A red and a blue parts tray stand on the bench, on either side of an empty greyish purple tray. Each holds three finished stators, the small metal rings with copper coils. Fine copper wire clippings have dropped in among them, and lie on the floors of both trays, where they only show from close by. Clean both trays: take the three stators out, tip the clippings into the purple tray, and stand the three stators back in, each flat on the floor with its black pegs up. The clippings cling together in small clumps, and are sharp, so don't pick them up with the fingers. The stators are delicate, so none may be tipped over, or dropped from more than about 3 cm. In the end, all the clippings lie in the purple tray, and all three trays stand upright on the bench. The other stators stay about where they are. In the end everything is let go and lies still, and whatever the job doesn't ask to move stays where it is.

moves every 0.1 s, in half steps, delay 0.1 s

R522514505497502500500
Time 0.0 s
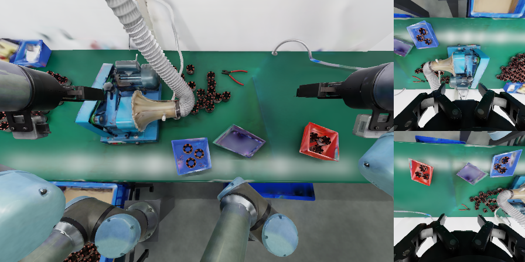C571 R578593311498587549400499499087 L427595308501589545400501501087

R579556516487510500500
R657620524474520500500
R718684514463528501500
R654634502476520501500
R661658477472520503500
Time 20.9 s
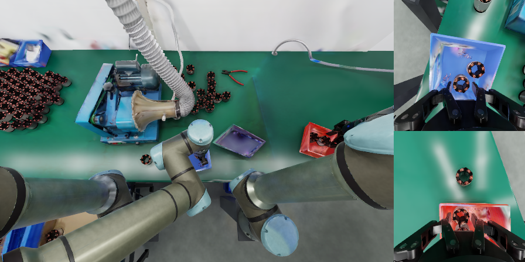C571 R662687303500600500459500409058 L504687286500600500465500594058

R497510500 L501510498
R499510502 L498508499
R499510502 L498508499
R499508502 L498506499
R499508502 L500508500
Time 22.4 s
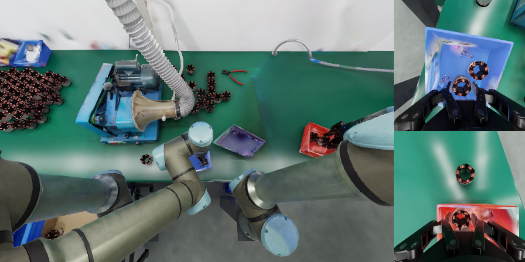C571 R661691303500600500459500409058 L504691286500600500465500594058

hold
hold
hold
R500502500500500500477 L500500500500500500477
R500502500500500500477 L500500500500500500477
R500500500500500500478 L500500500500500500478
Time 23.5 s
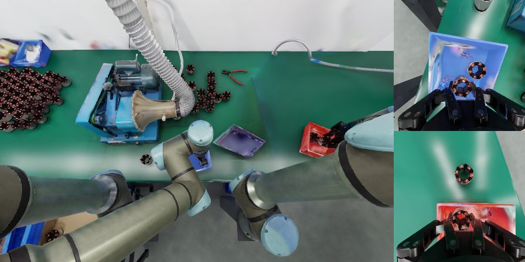C571 R661689302500600500459500409049 L504687286499600500465500594049

R503442502 L483412499501488498490
R503436502 L461418497500474500490
R509430502500506500490 L428426494500464500490
R513430503500510500490 L409430492500464500490
R523430503501518498490 L395432491501464498490
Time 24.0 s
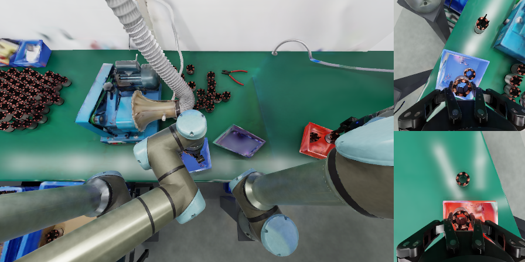C571 R661676303499600500457499410049 L495668285500600500451500587049

R530430504501522498490 L392434491500464500490
R539432505501526498490 L392434491500466500490
R545430505500526500490 L393434490500468500490
R549432506501526498490 L395432491500482500490
R552432505500526500490 L395432491500492500490
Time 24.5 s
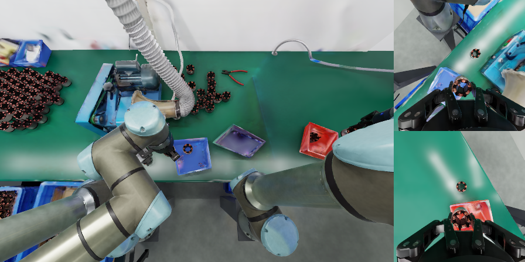C571 R669661304499600500442500419049 L471653283500600500430500571049

R539464505500518500490 L424464493
R529492502500512500490 L452494496
R517514501 L471518498
R517514501501506498490 L471516498
R519512502 L471516498
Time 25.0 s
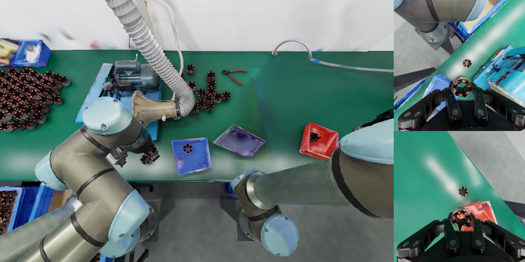C571 R676656304499600500433500426049 L456649281500600500429500570049

R519514502500504500490 L474516497
R519514502500504500490 L473518499
R517514501 L474518497
R517514501500506497490 L473518499
R517516501 L474518497
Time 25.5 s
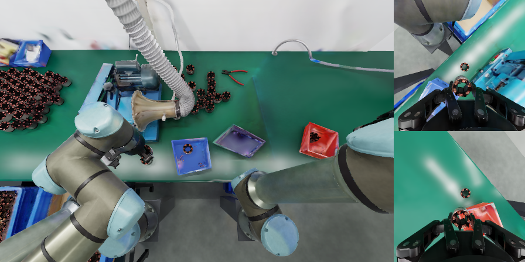C571 R679660305500600500431500428049 L450653281500600500429500570049

R517516501500506500490 L473520499
R516514502 L474520497
R519514502500506500490 L474520497
R519514502 L474520497
R519514502500506500490 L474520497
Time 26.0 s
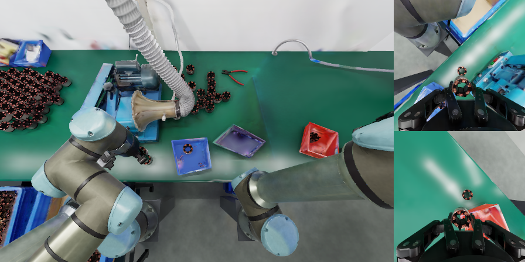C571 R683663305499600500428499430049 L444657280500600500429500570049

R517514501 L474520497
R516516502501506498490 L474520497
R516516502 L476522499
R514516501501506498490 L476522499
R516518500 L476522499
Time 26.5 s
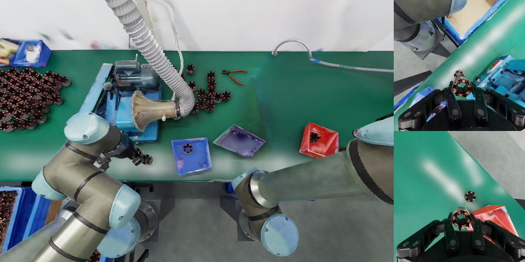C571 R686667306500600500426500433049 L438662280500600500429500570049

R516516500500504500490 L476522499
R514518501500504500490 L477524497
R514516501 L477524497
R514518501498506499490 L477524497
R514516501 L478524498
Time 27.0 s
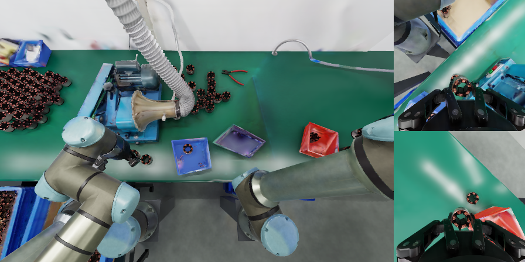C571 R689672306499600500424499435049 L433668279500600500429500570049

R513518503500506500490 L478526498
R510518503 L481526498
R512518501501506498490 L481528498
R513518500 L483528499
R510520500500506500490 L481528498
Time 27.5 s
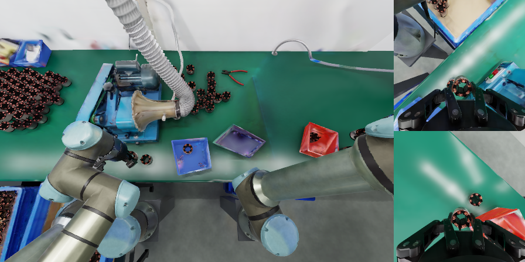C571 R691676306500600500421500438049 L428674279500600500429500570049

R507522501 L484528498
R509520502500504500490 L487530497
R509518502501504498490 L490530500
R507518501 L490528500
R506518499500504500490 L490526500
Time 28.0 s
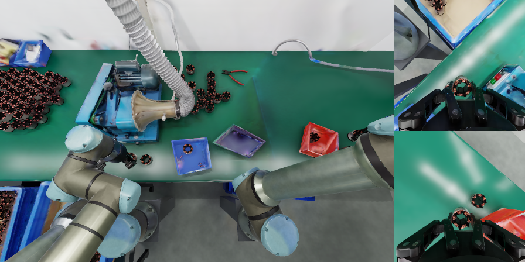C571 R693681307500600500420500440049 L425679279500600500429500570049

R506516499 L491522498
R504516498 L496520499
R503514500 L498518499
R503516500 L500518500
R503516500 L500516500
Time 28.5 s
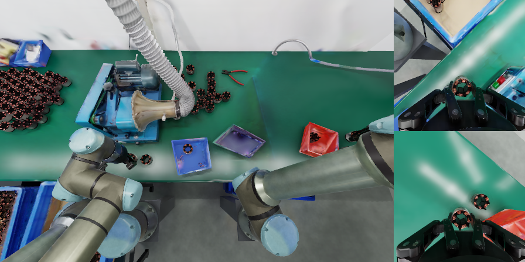C571 R693685306499600500419499441049 L424685278500600500429500570049

R503514500 L499514502
R501512498 L500512500
R501510498 L500512500
R501510498 L500512500
R501510498 L500510500
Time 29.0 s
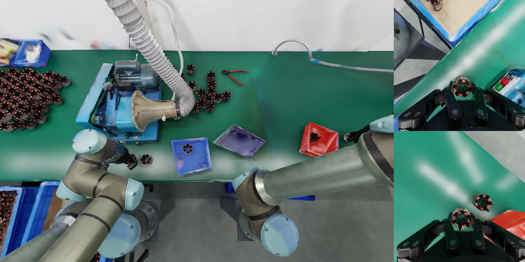C571 R693688306499600500419499441049 L424687279500600500429500570049

R501508498 L498508499
R503508500 L500508500
R503506500 L500508500
R503506500 L500506500
R501504498 L500506500
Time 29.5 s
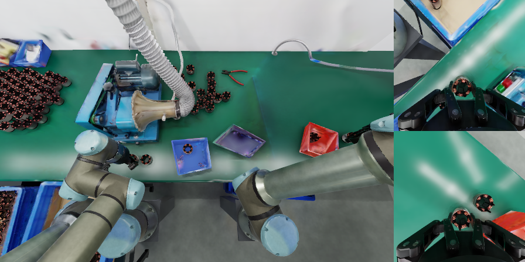C571 R693690306499600500419499441049 L424689279500600500429500570049

R501506498 L500506500
R501506498 L500506500
R503506500 L500506500
R501504498 L500506500
R501504498 L500506500
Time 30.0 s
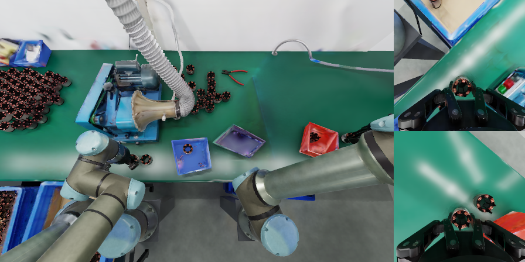C571 R693691306499600500419499441049 L424691279500600500429500570049

R501504498 L500504500
R503506500 L500506500
R503506500 L500506500
R501504498 L498504499
hold
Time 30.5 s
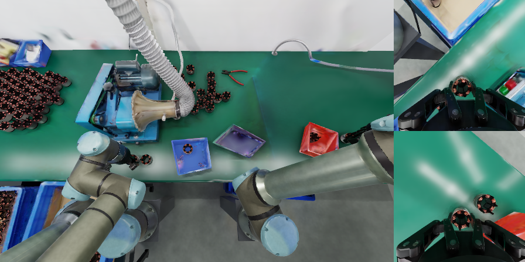C571 R693692306499600500419499441049 L424692279500600500429500570049

hold
hold
hold
R503498500501502498514 L500500500500500500514
R502498501501502498509 L500500500500500500509
R500478500500502500509 L500480500500500500509
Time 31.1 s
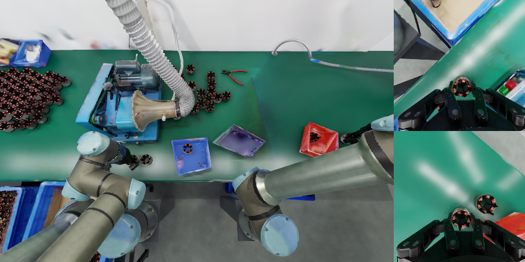C571 R693692306500600500419500442052 L424692279500600500429500570052

R499458502 L500460500
R502440501 L500440503
R500436503 L500436503
R476436501501492498500 L525436507501492498500
R452438503501484498500 L548440513501484498500
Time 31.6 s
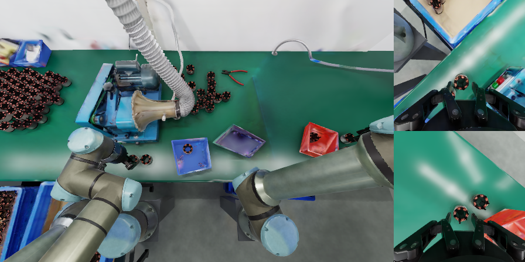C571 R693682306499600500419499442058 L424682278500600500428500570058

R451464504500484500500 L556464513500482500500
R468486505500490500500 L543484511500486500500
R480502502500494500500 L532500508500490500500
R479500501500492500500 L532498508500490500500
R486498502 L523498506500494500500
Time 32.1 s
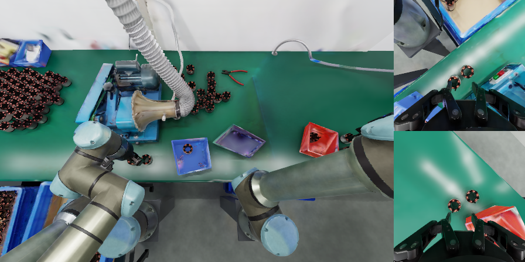C571 R685676306500600500424500435058 L434676280500600500421500561058

R486500502 L523498506500492500500
R485500503500496500500 L525500507500492500500
R480500502500494500500 L534500509500490500500
R480498502500492500500 L534498509501490498500
R486500502 L523498506501492498500
